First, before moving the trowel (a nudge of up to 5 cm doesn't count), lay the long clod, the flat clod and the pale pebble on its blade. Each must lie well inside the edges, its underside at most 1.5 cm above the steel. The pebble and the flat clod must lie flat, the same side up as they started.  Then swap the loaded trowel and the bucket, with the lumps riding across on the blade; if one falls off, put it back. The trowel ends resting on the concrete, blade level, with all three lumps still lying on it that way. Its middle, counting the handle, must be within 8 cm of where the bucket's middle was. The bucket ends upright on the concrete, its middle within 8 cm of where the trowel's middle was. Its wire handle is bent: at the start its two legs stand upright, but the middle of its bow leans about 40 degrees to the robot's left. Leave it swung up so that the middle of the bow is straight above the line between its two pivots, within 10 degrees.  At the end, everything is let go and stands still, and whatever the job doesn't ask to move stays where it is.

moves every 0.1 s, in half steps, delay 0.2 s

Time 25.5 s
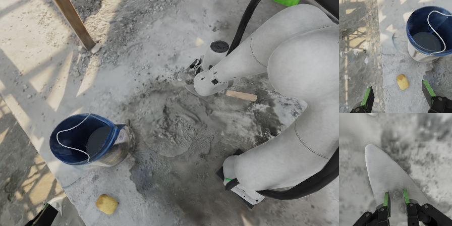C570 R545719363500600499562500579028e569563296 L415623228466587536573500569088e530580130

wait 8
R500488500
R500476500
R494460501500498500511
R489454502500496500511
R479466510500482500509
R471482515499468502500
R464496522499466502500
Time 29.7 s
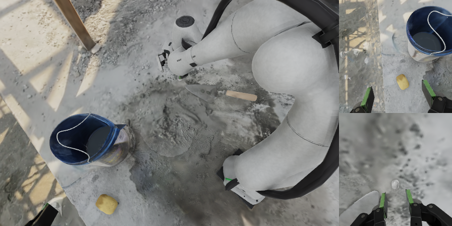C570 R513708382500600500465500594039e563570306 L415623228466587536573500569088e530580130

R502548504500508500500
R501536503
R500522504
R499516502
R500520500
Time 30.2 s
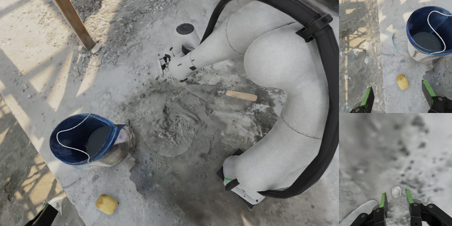C570 R513717382500600499469501595039e562574310 L415623228466587536573500569088e530580130

R499520502
R501506503
hold
R497500501500500500461
R499500502500500500461
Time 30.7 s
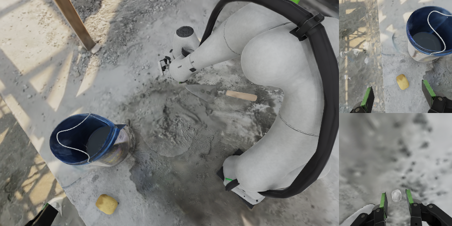C570 R514720382500600499469501595039e562575312 L415623228466587536573500569088e530580130

R500500500500500500464
R500500500500500500474
R498500499500500500483
R500500500500500500483
R500500500500500500483
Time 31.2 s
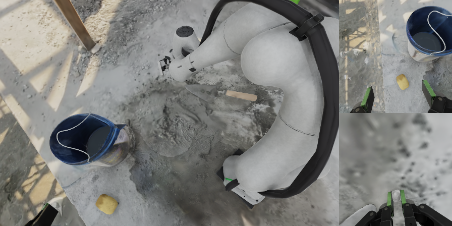C570 R513720383500600500470500595017e562575311 L415623228466587536573500569088e530580130

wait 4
R500490500
R500480500
R501472498
R500472496
R499484497
R501494498
hold
hold
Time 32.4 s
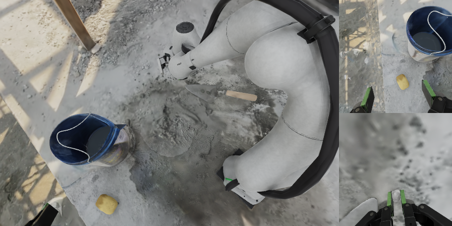C570 R513715382501600500470500595017e562573309 L415623228466587536573500569088e530580130

hold
hold
R509496494500504500490
R518494488500508500490
R535490475502514501490
R548490467502518501490
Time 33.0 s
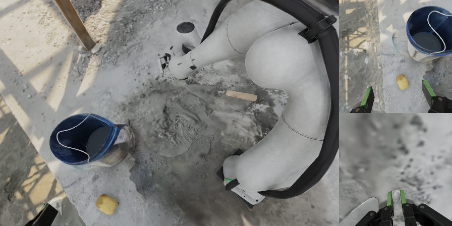C570 R515715381501600499472501596017e563571307 L415623228466587536573500569088e530580130

R555494462500520500490
R553496463500522500490
R552498464502522501490
R551498466502518501490
R531498477500510500490
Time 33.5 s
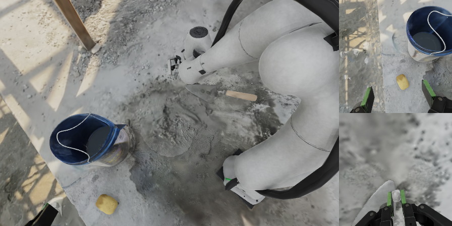C570 R530713372500600499492501600017e567566301 L415623228466587536573500569088e530580130

R522504484500510500490
R521508485500512500490
R526510481503510499490
R520504487503508499490
R510502492
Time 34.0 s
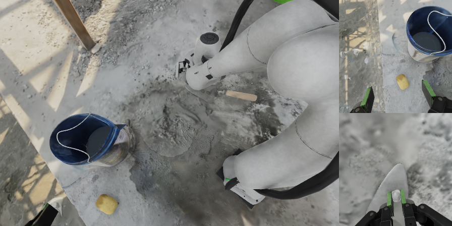C570 R536715367500600499501501600017e568564298 L415623228466587536573500569088e530580130

R506506499
R503512499
R503516499
R503516499
R500512500
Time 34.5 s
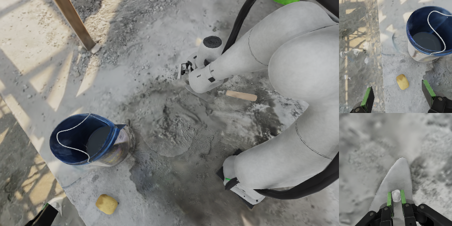C570 R538717366500600500503500600017e569564298 L415623228466587536573500569088e530580130

R500512500
R499508502
R501504503
R501500503500500500515
R500502500500500500515
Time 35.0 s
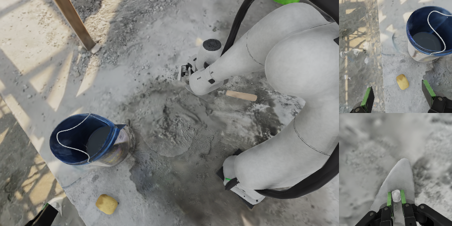C570 R538719366500600500503500600017e568565300 L415623228466587536573500569088e530580130

R500502500500500500515
R500502500500500500508
hold
hold
hold
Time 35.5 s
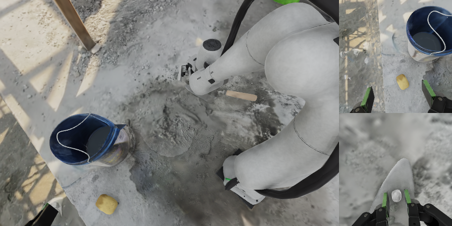C570 R538719366500600500503500600032e569564299 L415623228466587536573500569088e529579130

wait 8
R500486500 L497502512499504497460
R500472500 L493502522500510496460
R510446495 L485504545501520491460
R519432489 L479504558503526488460
R538438482497510491500 L477506566503528485462
R547452475495520482500 L477504566501528487471
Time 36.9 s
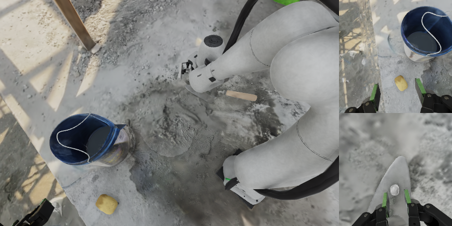C570 R540710366500600500503500600032e569562294 L413624235475589539580496559058e520573132

R558472476496524476500 L479504562501528487480
R567482474496526476500 L480504561501528487489
R571490472495524478500 L478504560501528487500
R568490472495524478500 L480504564501526487500
R554490480496518483500 L482508565501528487500
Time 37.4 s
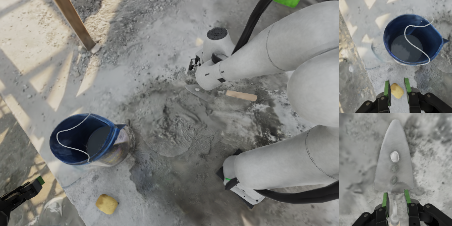C570 R555703360517598494524501597032e571557284 L408626251496590544592486537029e498560141

R539492484497512486500 L482510565501528487500
R517496492499506494500 L484510561503528485500
R506496494 L488510556501524487500
R499496497 L491506537501516491500
R500498496 L495506530502514494500
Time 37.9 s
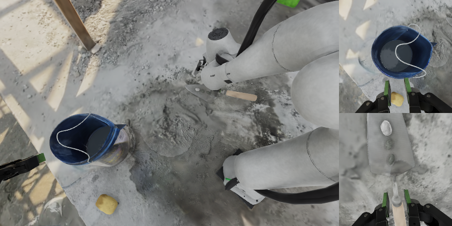C570 R563702357526596491534500594032e572557282 L404629267518589543596474514029e481554157

L498504525502514494500
L494510527500512493500
L495508526500510496500
L496504517502508497500
L499500509
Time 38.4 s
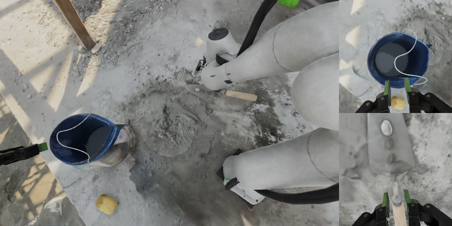C570 R563702357526596491534500594032e572556282 L404631274526587541595470503029e475553168

L498502511499504497500
L499504513500506496500
L497506515500506496500
L497504515499506497500
L500500507
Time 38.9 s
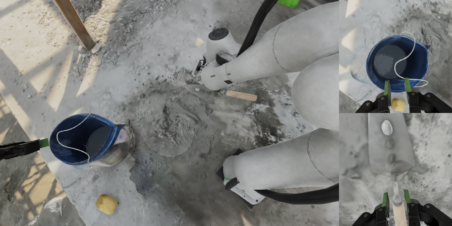C570 R563702357526596490534500594032e572556282 L403632277531586540594467498029e473553173

hold
hold
hold
hold
hold
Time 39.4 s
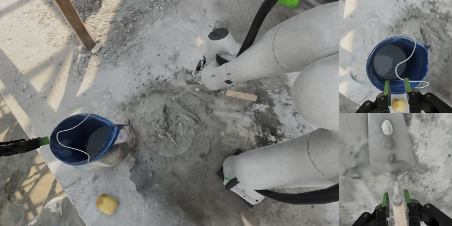C570 R563702357526596490534500594032e572557283 L403632278532586539594467497029e472553176

hold
R503508499 L504510505
R506518499 L508520510
R511540498 L515542521
R516558498 L518554528
R514554497 L516552527
R512538500 L511540519
R506522502 L507524512
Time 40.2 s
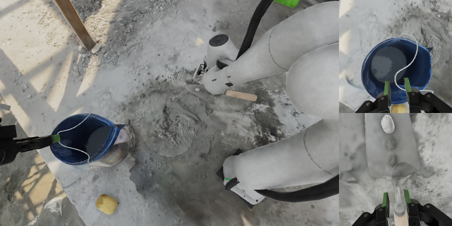C570 R565711355526596490534501594032e572559287 L407642282532586539594466497029e472554178

R506520502 L505520510
R503514502 L500512507
R502506504 L498506503
R500502504500502500468 L497500501501500503471
R499502502500502500468 L499500502501500503471
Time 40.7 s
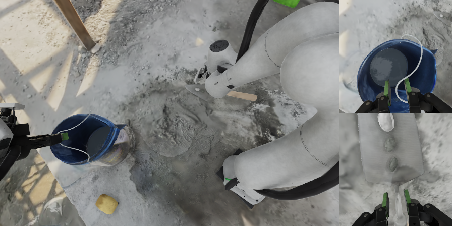C570 R567715355526596490534501594032e572560292 L409646284532586539594466497029e472554180

R500502500500500500471 L500500500500500500474
R500502500500500500481 L500502500500498500483
R500502500500500500489 L497500501500498500492
R500502500500500500489 L498500503500500500495
R500502500500500500489 L499500502500500500495
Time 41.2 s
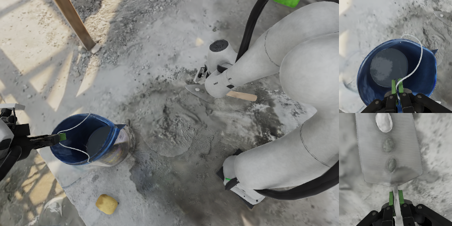C570 R567715355526596490535500594011e572560292 L409646284532586539594467497006e473554179

L499498502500500500495
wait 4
R500498500 L506494502498500511495
R500494500 L512488503496498521495
R500484500 L523484501495498533495
R500474500 L531484501495498537495
R500464500 L533484500494498539495
R499464497 L534484503493498541495
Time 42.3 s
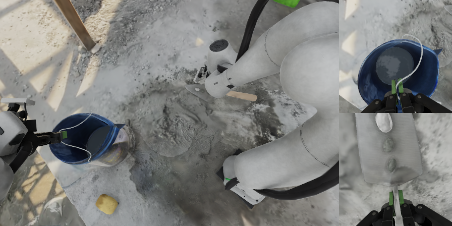C570 R567713355526596490535500594011e572560291 L412643285513592536599486498005e476553172

R499476497 L532488502494498539495
R501482498 L532490502493498541495
R500490500 L522486500494498539495
R500490500 L511480498495498542495
R500492500 L499474494497498527495
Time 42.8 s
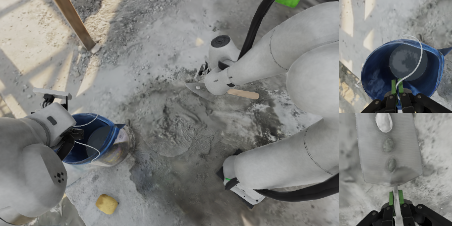C570 R567709355526596490535500594011e572558287 L420640287480593530598522499005e484553163

R500492500 L496470495499498513495
R500492500 L494468498
R500492500 L497466501501502506495
R500494500 L500474500501502506495
L498476499
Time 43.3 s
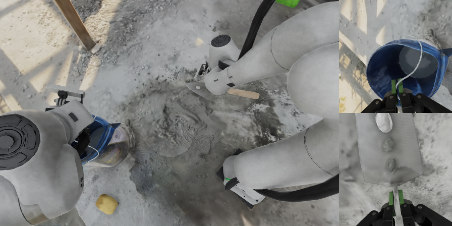C570 R567708355526596490535500594011e572558286 L419635286468591528594533500005e488553162

L498476499
L497472501
L500474500
L501482498
L500486500
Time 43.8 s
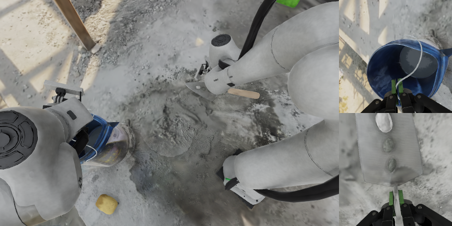C570 R567708355526596490535500594011e572558286 L419632286467590528594535500005e488553161

L500488500
L500488500
L500488500
L500490500
L500494500
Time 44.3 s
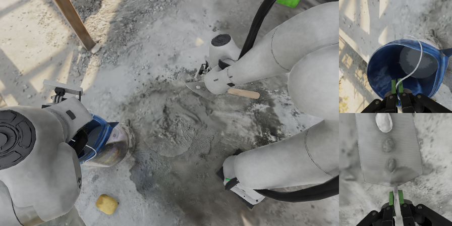C570 R567708355526596490535500594011e572558286 L419631286467590528594535499005e489553160

hold
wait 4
R491500496 L500496496
R484498492500498500490 L501492491
R463496483500494500490 L506482475
R450494477500490500490 L511476464
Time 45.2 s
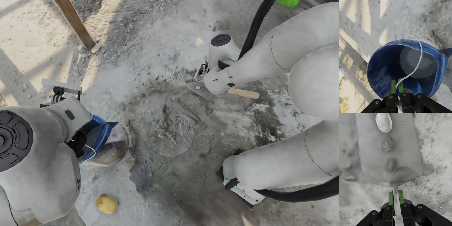C570 R565708355526596490534501594011e572558285 L419630285466590528594535499005e490554158

R436494473500490500490 L515474448
R437494472500490500490 L517478440
R437496472500490500490 L517488433
R437498472501490498490 L518494431
R435500472501488498490 L517500433
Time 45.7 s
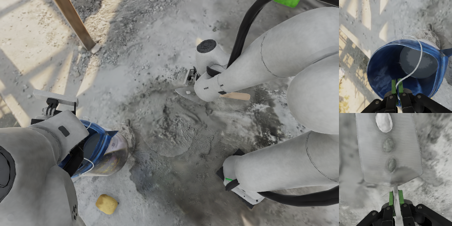C570 R550707348526596493524501597011e568557281 L423624272466590528594535499005e495558145

R436500473500488500490 L516500434
R438500474500490500490 L516500434
R436500473500490500490 L517500433
R434500474500490500490 L517502433
R434502474500490500490 L517502433
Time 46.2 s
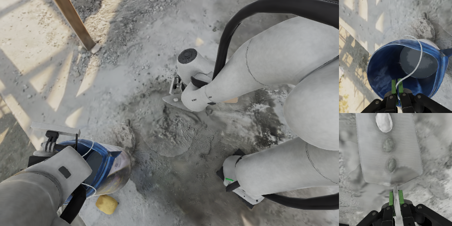C570 R533706341527596496513500599011e564557279 L427624255467590528594535499005e502567129

R435502475500490500490 L516500434
R434502474500488500490 L516498434
R435502472500488500490 L514498442
R435502475500490500490 L511500450
R434502474500490500490 L505500470
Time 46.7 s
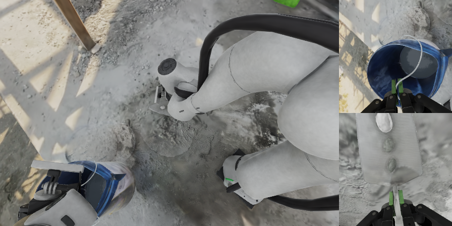C570 R516706333527596499502500600011e560557279 L432624238467590528594535499005e509580115

R434502474501490498490 L502500482
R434502474501490498490 L499498494
R435504475501488498490
R434504477500488500490
R434504477500490500490
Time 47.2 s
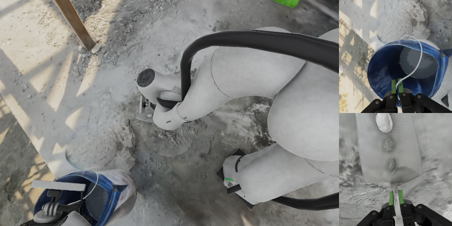C570 R500706326527596502491500600011e554559281 L433624233467590528594535499005e512587111

R433502475500490500490
R434502474501490498490
R434502474501490498490
R434504477500488500490
R434504477500488500490
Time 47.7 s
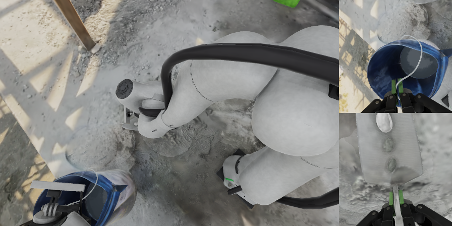C570 R483706318527596505481500598011e547563284 L433624233467590529594535499005e512587110

R434504477500490500490 Le491500496
R432502473501490498490 Le489500495
R431502474500488500490
R433504475500488500490
R434504477500490500490
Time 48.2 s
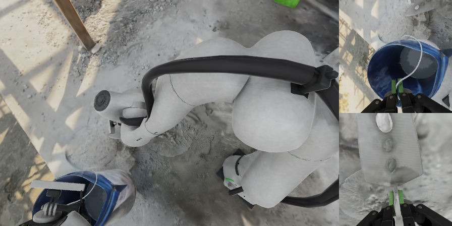C570 R464707310526596508469500595011e538569286 L433624233467590529594535499005e512587110

R434502477501490498490
R431502474501490498490
R431502474500490500490
R433504475500490500490
R434504477500488500490
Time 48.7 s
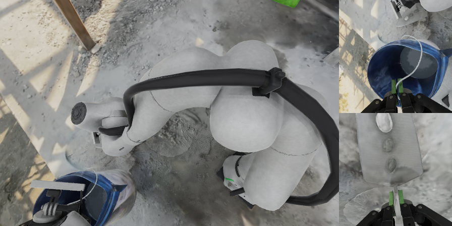C570 R449707304526596510461501592011e530575287 L433624233466590528594535499005e511587110

R433504475500488500490
R434504477500490500490
R445502481503492499490
R458502487503494499490
R466502490500494500490
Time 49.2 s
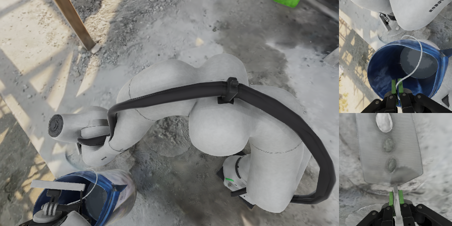C570 R433707297524596513451500587011e521582286 L433624233466590528594535499005e511587110

R470504495
R474504495500496500490 Le490502493
R478502493 Le490502493
R482502495
R485502497500498500490 L502498504
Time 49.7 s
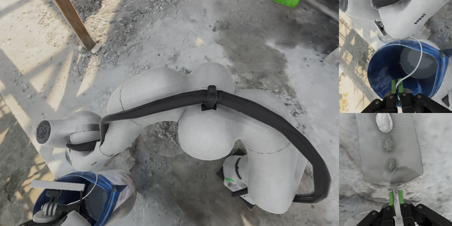C570 R427707294524596514448500585011e517586285 L433624232466590528594535499005e511587110

R486504496
R484504495
R483504494502498501490
R489504495
R495504497
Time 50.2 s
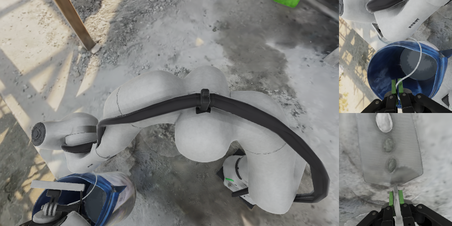C570 R423707293523596515446500584011e515588284 L433624232466590528594535499005e510587109

R497504498
R497504498
R498504496
R498504496
R497502498
hold
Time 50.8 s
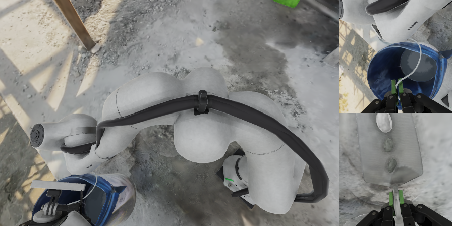C570 R423708293523596515446500584011e515589284 L433624233466590528594535499005e510587109

hold
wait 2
R501512498
R501524498
R500534500
R500538504 L497494501
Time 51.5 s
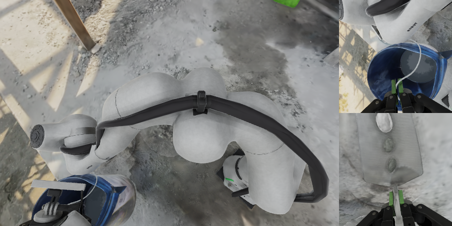C570 R423709292523596515446500584011e514590284 L433624233467590528594535499005e510587109

R500530504 L497494501
R499522502
R500508500
R500506500
R500506500500500500525
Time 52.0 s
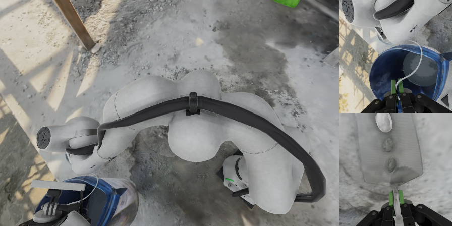C570 R423715293523596515446500584011e513593285 L433623233467590528594535499006e510587109

R500506500500500500525
R500506500500500500525
R500506500500500500516
R500504500500500500506
hold
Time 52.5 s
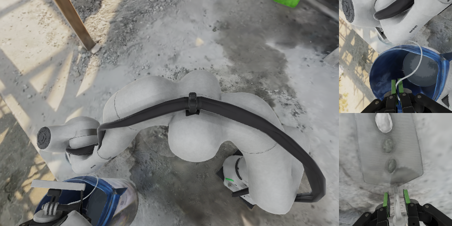C570 R423715293523596515446500584037e512593285 L433624233467590528594535499006e510587109

hold
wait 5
R497484498
R493468496
R489444491
R488428485 L502508501
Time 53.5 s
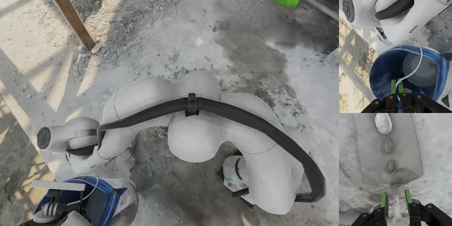C570 R422714293523596515446500584036e513592284 L432623233466589529593536500006e510587109

R493422486 L502510501
R499428497 L500506496
R500500500500500500500 L500500493
R500500500 L500500493
R505536503 L499502494
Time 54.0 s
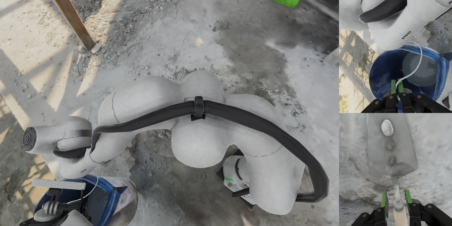C570 R419700290522596515446499584036e513590282 L433623234467590529594535499006e510587109

R500508512
R500482507 L498494503
R503490502
R504496505 L502504497
R501494506
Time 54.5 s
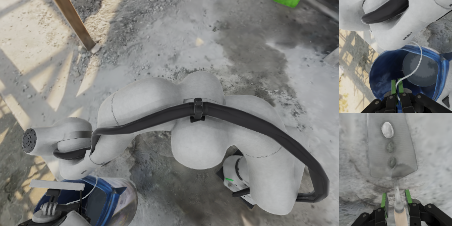C570 R420706290523596516446499584036e513590281 L433624233466590529594535499006e510587109

R502494504
R502496501
hold
hold
hold
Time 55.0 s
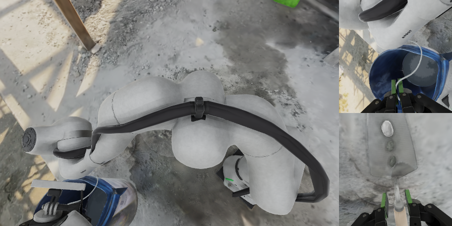C570 R420705291523596516446499584036e514589282 L433624233466590529594535499006e510588109

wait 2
L500500496
L502500489
R500490500493500507500 L504500476
R500482500486500517500 L506500468
R502472504483500527500 L506502473
R506472502480500530500 L504502483
